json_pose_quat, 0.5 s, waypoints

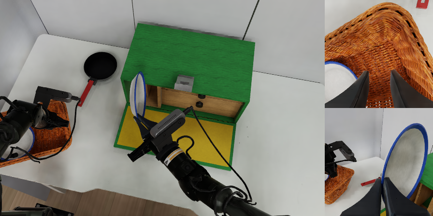R 292 72 281, 63 77 -10, 78 -63 5, 3. L 294 394 121, 26 21 -94, 5 -98 -21, 26. Camera 12 -48 990, 42 8 -91, 20 -98 0
{"right": {"position": [0.292, 0.072, 0.281], "rotation": [0.271, -0.661, -0.336, -0.613], "gripper": 0.003}, "left": {"position": [0.294, 0.394, 0.121], "rotation": [0.107, -0.985, -0.010, -0.135], "gripper": 0.026}}

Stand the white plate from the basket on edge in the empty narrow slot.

{"right": {"position": [0.274, 0.107, 0.193], "rotation": [0.290, -0.693, -0.314, -0.581], "gripper": 0.000}, "left": {"position": [0.234, 0.432, 0.091], "rotation": [0.130, -0.990, -0.047, 0.010], "gripper": 0.027}}
